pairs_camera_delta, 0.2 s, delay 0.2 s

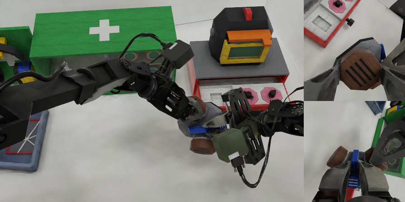R 126 61 726, -60 13 79, -36 -92 -12, 13. L 85 17 738, 69 31 65, 50 45 -74, 56. Camera 826, 0 -55 -83

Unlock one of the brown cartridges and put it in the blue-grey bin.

R: position x=+5 y=+7 z=+4 rotation rx=-1.0 ry=+1.2 rz=-0.1 grip=-13 | L: position x=+0 y=+11 z=+13 rotation rx=-0.9 ry=-0.2 rz=+1.0 grip=-41
